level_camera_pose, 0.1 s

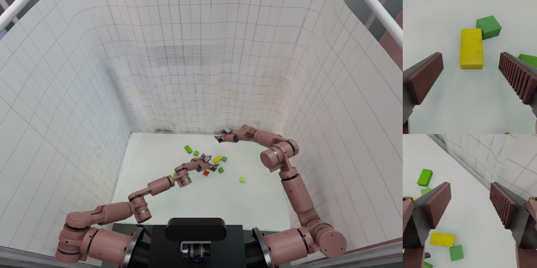R 96 1172 774, -49 71 51, 71 -1 70, 47. L 64 1318 672, 58 67 47, 62 1 -78, 66. Camera 1340, -1 83 55, 100 1 0
R524793443451571551571499570047 L516830418558567547562501422066

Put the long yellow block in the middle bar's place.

R523794442451571551571500570048 L516830418558566547562501422025
